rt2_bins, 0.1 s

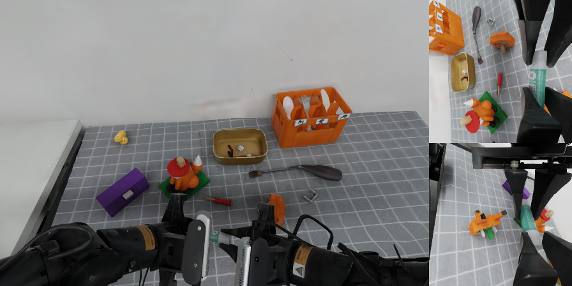R 163 32 180, 44 74 -51, 84 -14 52, 18. L 176 82 172, 38 -52 -76, -84 14 -52, 19. Camera 11 42 616, 66 2 -75, -1 -100 -3

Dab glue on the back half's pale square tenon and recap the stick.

0 126 125 130 123 129 125 255 129 132 128 128 128 128 255
